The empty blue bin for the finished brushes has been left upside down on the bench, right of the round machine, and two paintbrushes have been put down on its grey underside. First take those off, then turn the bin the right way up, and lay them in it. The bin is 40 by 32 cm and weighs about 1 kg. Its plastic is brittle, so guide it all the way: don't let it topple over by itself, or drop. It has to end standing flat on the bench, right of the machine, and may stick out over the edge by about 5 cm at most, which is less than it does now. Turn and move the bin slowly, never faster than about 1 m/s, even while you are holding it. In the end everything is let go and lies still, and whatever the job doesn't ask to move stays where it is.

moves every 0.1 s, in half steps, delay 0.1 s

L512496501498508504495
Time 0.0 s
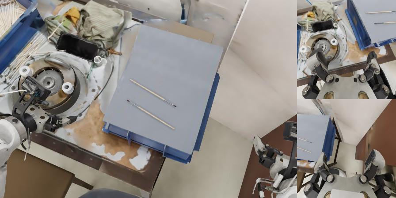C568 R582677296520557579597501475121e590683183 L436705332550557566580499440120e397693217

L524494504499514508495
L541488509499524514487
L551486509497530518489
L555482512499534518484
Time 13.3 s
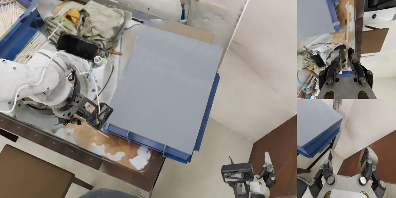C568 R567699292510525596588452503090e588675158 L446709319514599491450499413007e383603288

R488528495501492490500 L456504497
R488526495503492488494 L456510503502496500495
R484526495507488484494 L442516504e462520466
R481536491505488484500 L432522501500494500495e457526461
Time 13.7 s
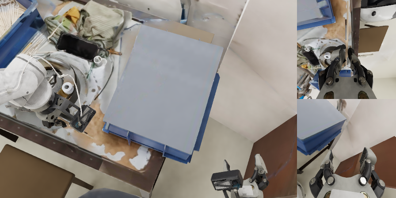C568 R564703292506521598583444507086e587675157 L437711319515599492452500412006e374609282

R487526493503492488500 L456512503
R488526495503492490494 L458516509
R484528495507490485494 L445524514502496498495
R484534493507488484500 L435532510502492498495e474524470
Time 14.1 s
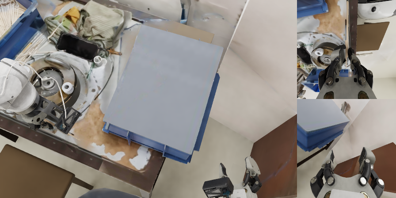C568 R561708290501517599576435510080e587675157 L426715319514599492454499411006e367614277

R488524495503492490500 L460520509502494498495e497486490
R490522497505492488494 L457522511
R484524497509490483494 L449536513502496502495
R484534493507488484500 L441546510500492500495e504494504
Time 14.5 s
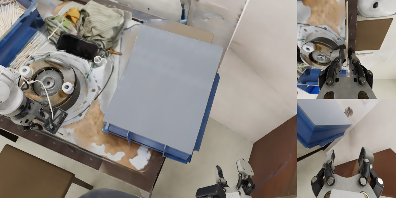C568 R558714289495511599566426512073e586677157 L414723320515599493457500410006e365616273

R488522495503492490500 L460528509e515474515
R490522497503492488494 L462538505
R484524497507490484494 L470558502
R482532495507488484500 L470568500e514518527
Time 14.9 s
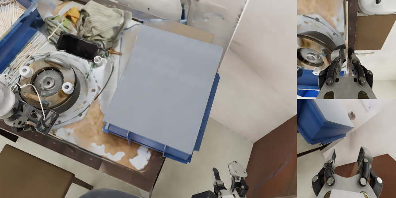C568 R555718288488508599557419513068e585678158 L407732321515599493458501409006e366616275

R488522497505492490500 L480544501498496500495e529482538
R490522499505494488494 L482548497
R484526499507490484494 L492564497
R482534499507488484500 L491576493
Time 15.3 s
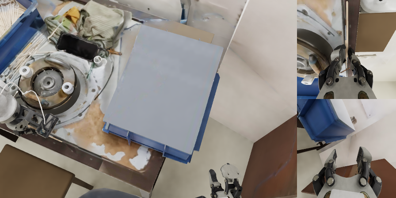C568 R551723288482505598547413513062e583681160 L406743321516598494460501409006e370619281

R490522501505492490500 L491552493
R486530503507488484495 L492526497
R478542505512482475495 L496510504
R479556509512482473493 L498504506
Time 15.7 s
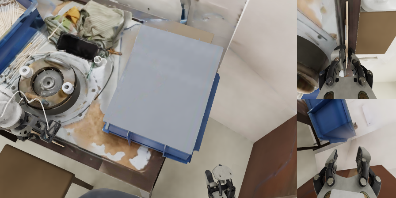C568 R548730288472501596534407511058e581685163 L404750320516598492459499409006e374621286

R479556515512482471495 L498500504
R481552519510482473493 L500498504
R485544521509486479495 L500498506
R489534519509490483500 L500498506
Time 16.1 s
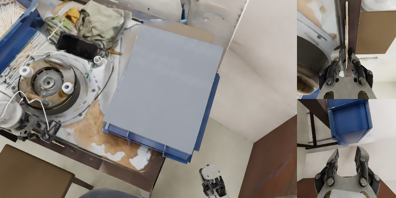C568 R544740291461500592515401506049e578691170 L404750320516598492459499409006e374621287

R489528517507490485500 L498498504
R493524515503492488500 L498500504
R495518512503494492500
R495514508504496494500
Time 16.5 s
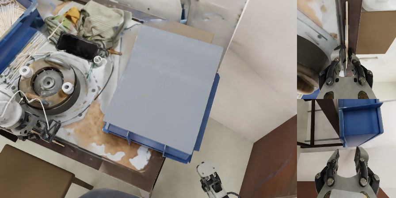C568 R542745294455500590506400503049e576694176 L404750320515599493460500409006e374621287

R495514508502496494500
R494512506502496494500
R496510506504496494500
R494510506504496496500
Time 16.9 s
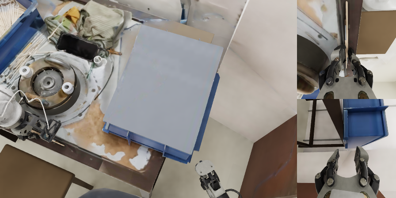C568 R541747295453500588501400501049e575695179 L404750320516599493460500409006e374621287

R496510506502496496500
R496506504
hold
hold
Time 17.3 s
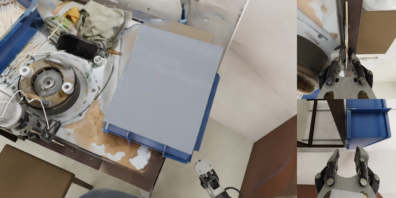C568 R541748296452500588500400500049e574696181 L404750320516599493460500409006e374621287

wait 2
R496500504 L500500500500500500514
R493498509 L500500500500500500509
R489498515500500500494 L500494500500500500518
R487500521500500500494 L500488500500500500511
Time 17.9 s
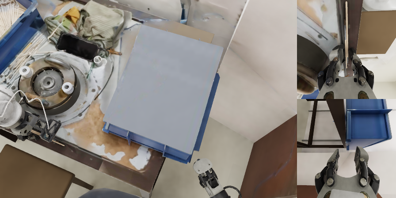C568 R540748297452500587500400500048e574696182 L404750320516599493460500409017e374621286

R488500523500500500495 L500474498500494500510
R488500523 L500462498500486500505
R491500519 L506444502502478498508
R493500513 L508430503502474498506
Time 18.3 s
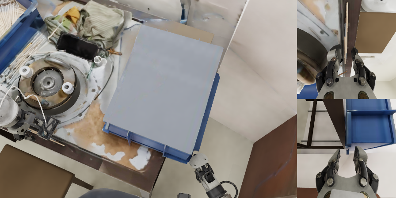C568 R537748301451500587500400500042e572697185 L403743320514599494468498405031e369620280

R498500506 L514452505502484494500
R498500504 L516452507504486494507e512444501
L506448502502482500507e529414516
L494452500500486504500
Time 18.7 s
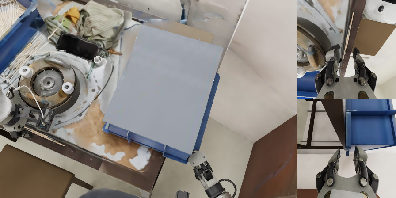C568 R537748302451500587500400500042e571698186 L405732321518598497482500402039e366615274

L498474498500492502500
R500502500500502500460e490504497 L500478498500494500506
R500500500500502500460e490506497 L500476496498492500506
R502500500500500502471 L500476500500492500500e518462503
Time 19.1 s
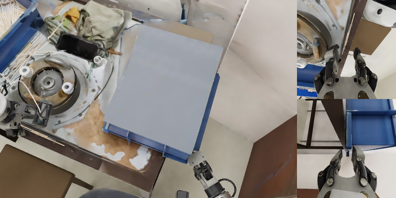C568 R537748302452500588500400500016e571698186 L404727320517598498488500401044e369606275

R502500500500500500484 L500482500500494500500e518468503
R500500500500500500484 L500486494498496500500
R500500500500500500484 L500488494498496500500
L502488498500494500500
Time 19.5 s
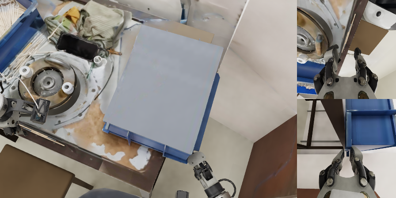C568 R537748302452500588500400500016e570698185 L404724320517598498492500400045e371601275

L502488498
L500488496500496500500
L502492498
hold
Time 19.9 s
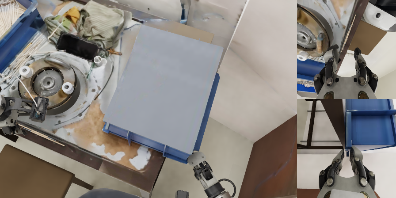C568 R537748302452500588500400500016e570698185 L404722320517599499495500400045e372599275

hold
hold
R503490488498500502490 L505490508501496492500
R504482476494502502490 L505480516501492486500
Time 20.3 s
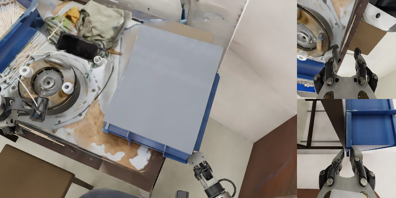C568 R537748302452501588500400502016e572697183 L405721321520598499496500400045e372599274

R503462462490502505490 L504468528503486478505
R501442456490502507490 L506462536504484472505
R499430456489502509490 L504466536504484476506
R497424460487502511490 L504472530505486480500e502492496
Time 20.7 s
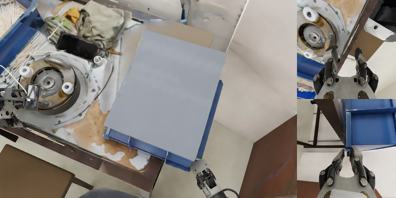C568 R538741293453509588504401512016e578691173 L407714327536593504506502400050e371598271

R495422462487502511490 L506472524503488480500e504492498
R495448478494502506490 L497486514501492490500
R495444488492502507490 L501486516503492490500
R499426492485502509490 L511478521503490482500
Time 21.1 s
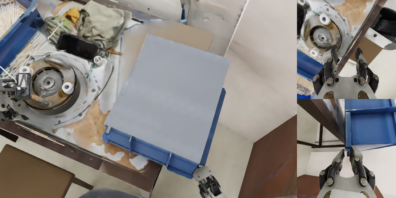C568 R538731287455516588510403522016e585682165 L408710330546588509513503401052e370597270

R501418492485502511490 L510476523505488480500
R502420506485500511490 L510480523505486482505
R503420518483500511490 L514480523505486482505e502498500
R506420524485500509490 L516480523507488482500e502498502
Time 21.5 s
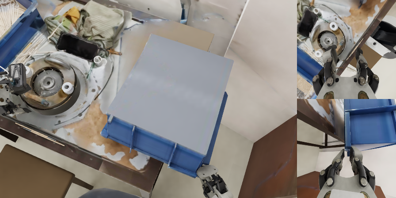C568 R539719287455524586517408535016e591674163 L411705335556581515521504402055e369598269

R510424529485500509490 L513486519507488484500
R514424535485500511490 L515488519505486482500
R517424537485500511490 L521486519505486482500
R519426541485500509490 L523486518507486484505
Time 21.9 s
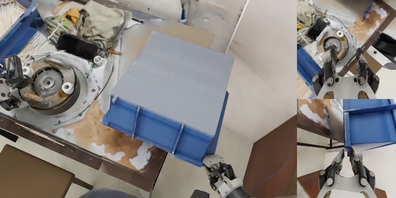C568 R541706292452533582524416548016e595671167 L415702339564573525531505405056e369599269

R521428545485500509490 L527488516509486483505
R521430547485500509490 L527490514509486481500
R523432551485502509490 L529492514507486482500
R528434552485502509490e511504567 L531494514507486484500
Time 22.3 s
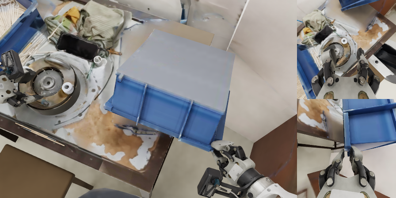C568 R545693301449542575530427562016e597673177 L420699344569561538543507410061e367601268

R530436554485502509490e515492573 L533492514509486483500
R530442554485502509490 L535494514509486483500
R530446556485500509490 L537498512509486485500e496516506
R530448558483500509490 L537498512509486485500e497518508
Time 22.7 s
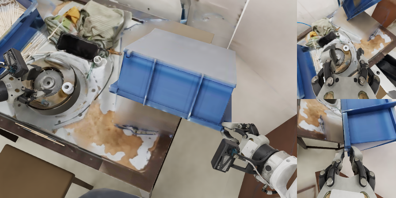C568 R550682311445548569535439571016e598671192 L427697348571550550554508416061e365606268

R530450560481502509490e517452581 L543500511511484483505
R530454560483502509490e519438577 L549502513513480481505
R525470542488502503490 L540502505507486485500
R523476539488502503490 L543498509509486483500
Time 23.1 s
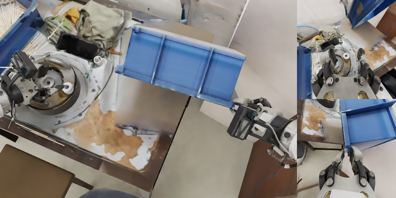C568 R554675320442552563539450577016e600665205 L433698351568539561564508423065e363612269

R523478539486500505490 L549496521515480481500
R520482537488500505490e509446540 L561498518514478477500
R518488529490500503490 L563496518516478477500
R511496515 L569498519516478477500
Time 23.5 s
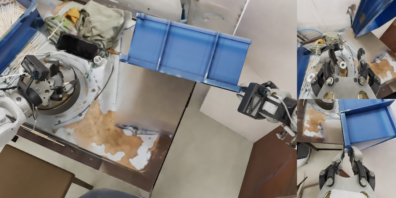C568 R558670328439554558541459581016e600657214 L444697356561522576577507437065e361631268

R506500504 L574500521516480477500
R504504500 L545498515511488483500e517604481
R502504498e510480493 L543502515509490487505e527598482
R502504498e509474491 L551508521513488489505
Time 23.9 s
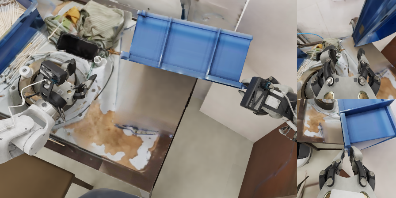C568 R559670329439555558541459581015e601653215 L455697359554507584584504446066e365655266

R502504498 L561510518513488485500
R502504498 L563510520511490489500
L567512520511494491500
Re508476493 L569512519512496493500e572576501
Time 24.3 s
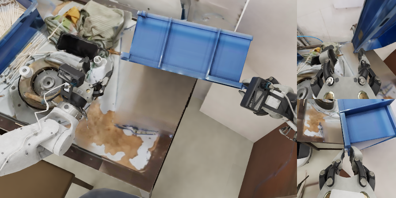C568 R559670328440555558541459582015e602651215 L468699363548495587588502452069e376674265

Re510472493 L567514518512496495500e576570501
L565516520512496493500
L561514518512496495500
L541512511506498498500
